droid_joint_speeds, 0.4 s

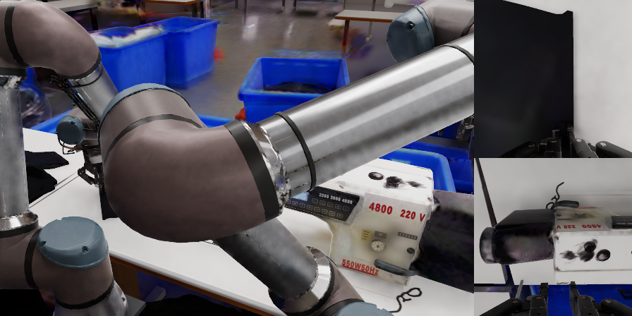R joints 44 -127 111 -94 -71 -41, 369 -339 419, 46 0 -89, 2 100 1, 27. L joints 114 -71 119 -137 -90 -21, 405 598 20, 0 0 -100, -71 71 0, 9. Camera -413 -256 713, 81 37 -47, 41 -91 0

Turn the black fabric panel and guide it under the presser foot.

[0.00, 0.00, 0.00, 0.00, 0.00, 0.00, 0.70, -0.25, -0.46, 0.60, -0.04, -0.36, 0.79, 1.00]
